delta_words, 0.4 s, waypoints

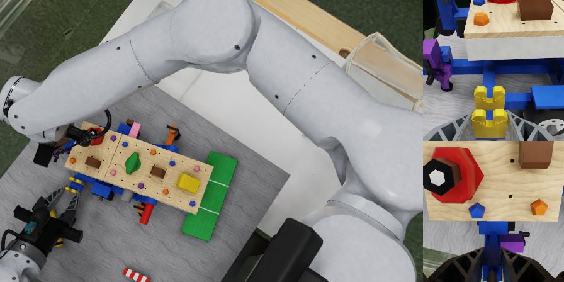R -297 981 239, -14 99 4, -33 -1 -94, 11. L -294 1055 139, 30 50 81, 94 0 -35, 26. Camera 1240, 0 97 23, 100 0 0

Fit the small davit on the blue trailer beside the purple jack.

R near 2 ccw 1 open 13 L right 0 open 13
